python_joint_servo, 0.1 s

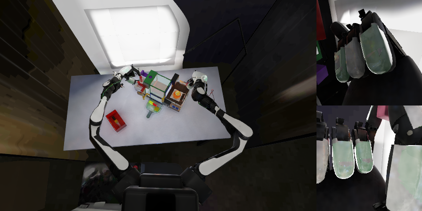R joints 0 -62 62 -65 -61 23, 535 -194 198, 37 68 -64, -88 48 0, 12, tips 45 96 71, 49 57 75, 24 79 11, 36 79 -5, 51 78 -21. L joints 29 -79 118 51 -31 -40, 605 158 154, -6 -94 -34, 100 -6 0, 38, tips 19 -108 69, 22 -42 72, 16 -78 7, 32 -76 -5, 50 -74 -17. Camera 6 18 1191, 35 0 -94, 1 -100 1
right.servo_j([-0.001, -1.082, 1.084, -1.142, -1.058, 0.410])
right.gripper.move(0.012)
right.move_thumb(0.045, 0.096, 0.071)
right.move_index(0.049, 0.057, 0.075)
right.move_middle(0.024, 0.079, 0.011)
right.move_ring(0.036, 0.079, -0.005)
right.move_little(0.051, 0.078, -0.021)
left.servo_j([0.498, -1.377, 2.064, 0.885, -0.547, -0.706])
left.gripper.move(0.038)
left.move_thumb(0.019, -0.108, 0.069)
left.move_index(0.022, -0.042, 0.072)
left.move_middle(0.016, -0.078, 0.007)
left.move_ring(0.032, -0.076, -0.005)
left.move_little(0.050, -0.074, -0.017)

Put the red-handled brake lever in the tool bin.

right.gripper.move(0.000)
left.servo_j([0.501, -1.386, 2.040, 0.837, -0.530, -0.663])
left.gripper.move(0.000)
left.move_thumb(0.020, -0.103, 0.068)
left.move_index(0.022, -0.047, 0.071)
